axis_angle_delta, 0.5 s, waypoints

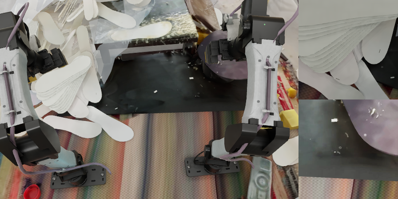R 276 -292 319, 47 0 -88, 1 -100 1, 94. L 297 304 283, 37 -2 -93, 34 -93 16, 94. Camera -202 -1 893, 50 -4 -86, -9 -100 -1

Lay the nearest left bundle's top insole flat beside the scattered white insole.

left position: 4.1 1.5 -2.9; rotation: -0.39 0.15 0.91 37.5
